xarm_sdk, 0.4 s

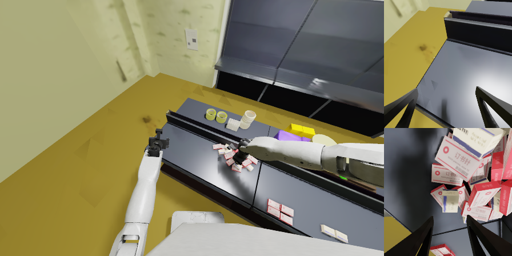R 480 -270 105, -8 -8 -99, 67 -74 1, 50. L 605 295 177, 79 7 -61, -2 -99 -14, 89. Base. Camera 158 60 955, 58 1 -82, 2 -100 0
right.set_servo_cartesian([479.7, -269.8, 104.6, 179.4, 6.4, 42.3])
right.set_gripper_position(474)
left.set_servo_cartesian([605.2, 294.6, 177.5, -167.3, -51.1, -10.8])
left.set_gripper_position(839)
base.move(0.0, 0.0, 0.0)

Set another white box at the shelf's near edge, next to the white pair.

right.set_servo_cartesian([474.3, -280.2, 88.5, 179.2, 7.3, 41.6])
right.set_gripper_position(469)
left.set_servo_cartesian([605.1, 294.7, 176.8, -167.3, -51.1, -10.8])
